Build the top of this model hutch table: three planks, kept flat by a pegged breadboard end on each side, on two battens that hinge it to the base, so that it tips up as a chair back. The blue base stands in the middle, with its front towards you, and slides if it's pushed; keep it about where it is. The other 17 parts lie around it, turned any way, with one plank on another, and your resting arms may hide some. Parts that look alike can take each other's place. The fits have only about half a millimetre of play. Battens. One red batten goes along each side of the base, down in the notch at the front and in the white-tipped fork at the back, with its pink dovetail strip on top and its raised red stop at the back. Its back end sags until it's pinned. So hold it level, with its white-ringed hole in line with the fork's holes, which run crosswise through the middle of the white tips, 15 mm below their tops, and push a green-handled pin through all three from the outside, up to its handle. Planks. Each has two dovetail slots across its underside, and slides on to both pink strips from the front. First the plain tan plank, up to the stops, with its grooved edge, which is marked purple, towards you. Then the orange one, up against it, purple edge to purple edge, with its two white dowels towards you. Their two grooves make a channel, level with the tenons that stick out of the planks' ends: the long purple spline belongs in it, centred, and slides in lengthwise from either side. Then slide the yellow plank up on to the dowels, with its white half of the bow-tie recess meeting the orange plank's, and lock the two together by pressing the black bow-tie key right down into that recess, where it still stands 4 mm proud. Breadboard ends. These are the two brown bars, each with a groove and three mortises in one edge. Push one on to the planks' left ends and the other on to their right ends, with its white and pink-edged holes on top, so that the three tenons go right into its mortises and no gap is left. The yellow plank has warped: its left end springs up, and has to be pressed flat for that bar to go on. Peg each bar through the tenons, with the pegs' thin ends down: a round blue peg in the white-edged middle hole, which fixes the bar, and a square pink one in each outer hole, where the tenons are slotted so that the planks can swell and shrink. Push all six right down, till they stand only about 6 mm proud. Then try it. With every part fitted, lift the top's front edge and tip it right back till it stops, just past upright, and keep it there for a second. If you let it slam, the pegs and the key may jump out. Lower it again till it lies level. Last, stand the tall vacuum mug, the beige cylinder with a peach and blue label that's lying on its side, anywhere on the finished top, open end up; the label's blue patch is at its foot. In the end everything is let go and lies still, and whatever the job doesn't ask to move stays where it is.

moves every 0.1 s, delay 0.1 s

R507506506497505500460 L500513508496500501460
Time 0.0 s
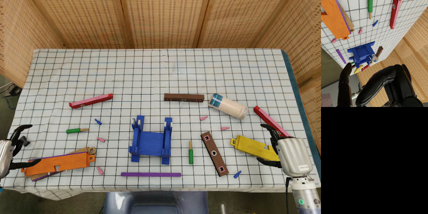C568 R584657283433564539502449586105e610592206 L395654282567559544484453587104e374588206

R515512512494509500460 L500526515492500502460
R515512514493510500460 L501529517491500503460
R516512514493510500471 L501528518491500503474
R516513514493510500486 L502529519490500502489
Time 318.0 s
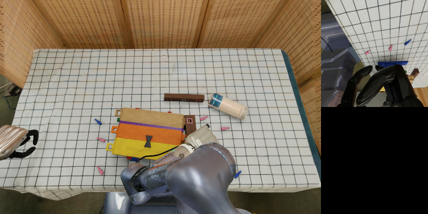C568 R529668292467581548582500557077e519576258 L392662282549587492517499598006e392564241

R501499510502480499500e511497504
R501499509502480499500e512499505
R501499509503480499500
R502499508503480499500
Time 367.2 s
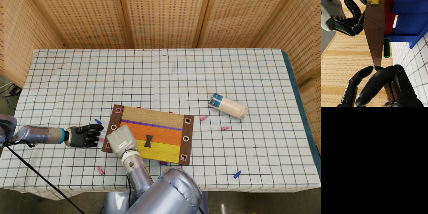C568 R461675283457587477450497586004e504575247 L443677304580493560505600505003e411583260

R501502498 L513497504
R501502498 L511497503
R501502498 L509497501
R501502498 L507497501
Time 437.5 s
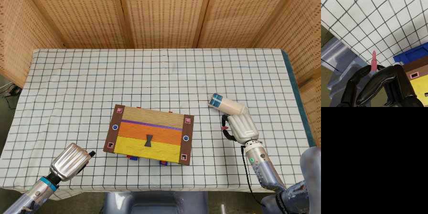C568 R561678301440579511491479597011e584591253 L432676271529595491557491582011e376582215

R488482480498505519494e518496485 L503480512494495487495
R484483481498506519494 L505482512494495487495
R478485481498505519494 L508484511493495487495
R474486481499505519494 L508486511494495487495
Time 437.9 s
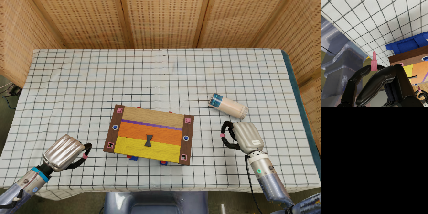C568 R555671292420558514505483598011e590591248 L434668275552584482546490588011e377574219

R481491488499503512494 L505491508497497492495
R480492489499503511494 L507493507497498493495
R474490488499504514494 L512491507495496489495
R476492488499503513494 L510493507496497491495
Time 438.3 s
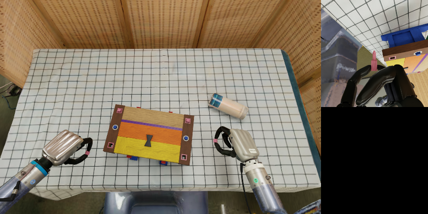C568 R547668287412545517511486598011e592595246 L437665277563575480540491591011e378573221

R475493489499503512494 L511495507496497491495
R471492488499504513494 L513495507495496490495
R471493488499503513494 L513494507496497490495
R472493488499504513494 L513495506496497490495
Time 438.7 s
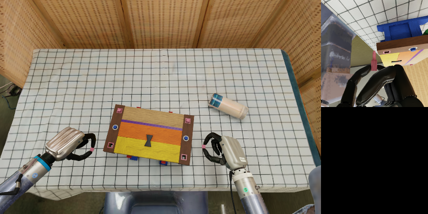C568 R534665281406527520518491598011e591605244 L442664280575562478533494594011e379575223

R472494488499504513494e500530485 L514497506496497491495
R472494489498503512494e501528483 L513497506496497492495
R482496494499502508494 L510497505498498494495
R485500495500502507494 L511497505497497492495
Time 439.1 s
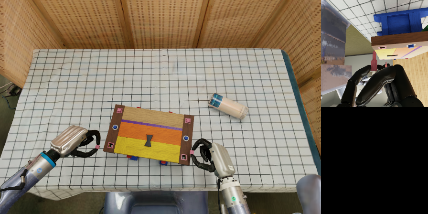C568 R524663276404514524523496597011e590615240 L446663282582552478528496596011e379577225

R487504496500502506494 L514498506496497491495
R489504496500502505494 L513498506497498492495
R492502498500501504494e502512487 L511498505498498493495
R496501500e506505487 L508500503498498495495
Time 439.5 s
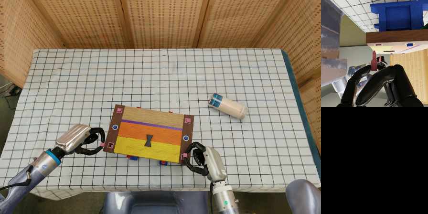C568 R520665274404507525525498597011e589621237 L450663284589541479523499597011e379581227

L507501503498499496495
R501499501 L507502503499499496495
R501499501 L507503503499499496495
L507502503499498496495
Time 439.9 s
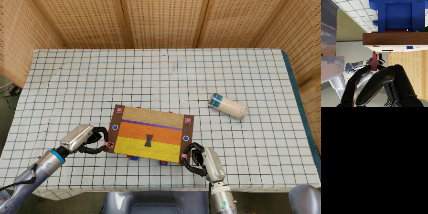C568 R519665274403507525525499597011e590622235 L453665285591535480521501598011e379584228

L504501503
L502499501
L501498501
L501497501
